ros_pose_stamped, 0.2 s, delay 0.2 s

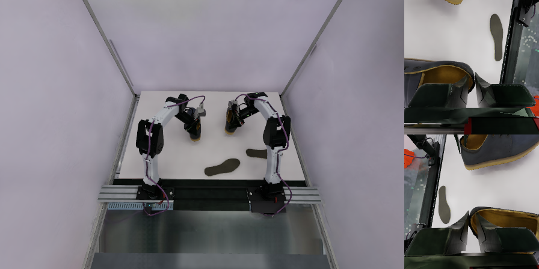R 377 -118 126, -23 85 -47, 94 7 -34, 15. L 331 87 124, -19 -71 -67, -91 -12 39, 13. Camera -156 48 946, 50 0 -87, 1 -100 0
right_pose: {position: {x: 0.3770, y: -0.1183, z: 0.1261}, orientation: {x: -0.642, y: -0.567, z: -0.226, w: 0.463}}
right_gripper: {position: 0.0150}
left_pose: {position: {x: 0.3311, y: 0.0873, z: 0.1240}, orientation: {x: 0.733, y: -0.548, z: 0.147, w: 0.375}}
left_gripper: {position: 0.0132}

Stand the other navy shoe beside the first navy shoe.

right_pose: {position: {x: 0.3764, y: -0.1185, z: 0.1248}, orientation: {x: -0.643, y: -0.568, z: -0.224, w: 0.462}}
right_gripper: {position: 0.0000}
left_pose: {position: {x: 0.3270, y: 0.0789, z: 0.1009}, orientation: {x: 0.718, y: -0.572, z: 0.126, w: 0.376}}
left_gripper: {position: 0.0000}
